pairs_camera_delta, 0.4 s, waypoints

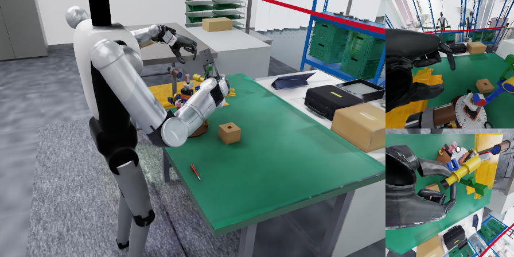R 61 -192 1290, -52 9 85, 80 -31 52, 14, tips 63 135 58, 40 128 140, 26 99 68, 2 107 72, -20 113 68. L -19 -322 1446, 25 97 3, -87 21 44, 40, tips 54 -121 96, 5 -136 149, -8 -97 68, -29 -99 69, -49 -97 67. Camera 768, 0 -86 -51

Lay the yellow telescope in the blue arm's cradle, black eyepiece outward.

R: position x=+0 y=+2 z=+7 rotation rx=-0.4 ry=+0.6 rz=-0.2 grip=-14 thumb thumb_x=+0 thumb_y=+0 thumb_z=+0 index index_x=+0 index_y=+0 index_z=+0 middle middle_x=+0 middle_y=+0 middle_z=+0 ring ring_x=+0 ring_y=+0 ring_z=+0 | L: position x=+29 y=+16 z=-32 rotation rx=+5.8 ry=+8.8 rz=+0.3 grip=+5 thumb thumb_x=+0 thumb_y=+0 thumb_z=+0 index index_x=+0 index_y=+1 index_z=+0 little little_x=+0 little_y=+0 little_z=+0
